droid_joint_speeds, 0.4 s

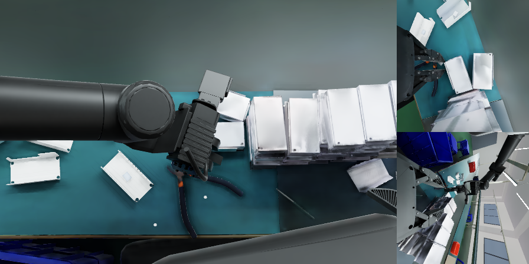R joints 36 -95 58 -118 -5 -56 -45, 149 -213 191, 68 68 -26, 71 -71 0, 70. L joints -79 25 -117 -107 144 22 62, 275 26 19, 0 -1 -100, -42 -91 1, 25. Camera 148 35 836, 22 -2 -97, -11 -99 0

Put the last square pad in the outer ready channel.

[0.00, 0.00, 0.00, 0.00, 0.00, 0.00, 0.00, 0.35, -0.01, 0.04, -0.01, -0.01, -0.02, 0.03, -0.02, 0.75]
